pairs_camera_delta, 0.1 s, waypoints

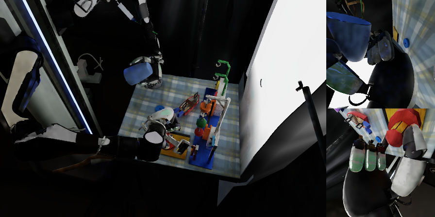R 13 115 819, -18 58 80, -14 79 -60, 34, tips 49 107 69, 59 55 80, 27 85 -4, 45 78 -12, 57 81 -32. L -107 -150 931, -22 11 -97, 35 93 3, 71, tips 34 -122 75, 38 -27 84, 18 -76 6, 34 -76 -8, 48 -75 -21. Camera 815, 0 -61 -79

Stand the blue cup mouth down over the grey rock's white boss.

R: position x=+0 y=+1 z=+0 rotation rx=+0.5 ry=-0.4 rz=-0.2 grip=-15 thumb thumb_x=+0 thumb_y=+0 thumb_z=+0 index index_x=+0 index_y=+0 index_z=+0 ring ring_x=+0 ring_y=+0 ring_z=+0 | L: position x=+20 y=-40 z=+30 rotation rx=+1.2 ry=+15.5 rz=-10.7 grip=-16
